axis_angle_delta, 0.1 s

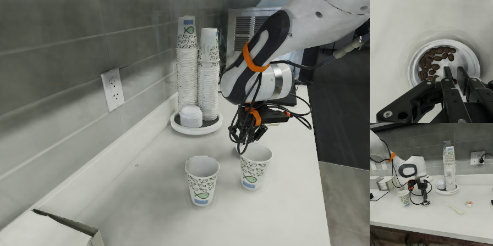R 582 -36 24, 0 -1 -100, 57 82 0, 11. Camera 222 535 475, 68 -56 -47, -65 -76 -4

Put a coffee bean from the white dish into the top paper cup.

position: -0.7 0.1 0.2; rotation: 0.78 0.04 0.63 0.5; gripper: 1.1
